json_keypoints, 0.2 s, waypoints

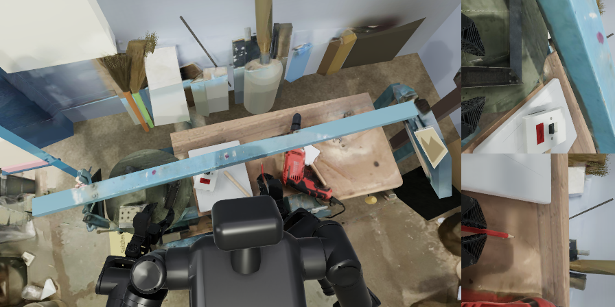R 326 -123 37, 80 10 -59, 12 -99 0, 8. L 229 279 80, 74 -27 -62, -34 -94 0, 53. Camera 5 30 1287, 33 -2 -95, -8 -100 -1
{"right": {"points": [230.4, -134.8, 108.2, 324.8, -109.3, 37.3, 328.2, -136.6, 37.4]}, "left": {"points": [139.6, 311.4, 154.2, 216.1, 244.8, 80.2, 241.0, 313.7, 80.3]}}

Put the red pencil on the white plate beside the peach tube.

{"right": {"points": [230.0, -135.8, 116.2, 325.0, -114.0, 45.4, 327.4, -133.8, 45.4]}, "left": {"points": [139.7, 311.4, 154.2, 216.0, 244.6, 80.2, 241.1, 314.0, 80.1]}}
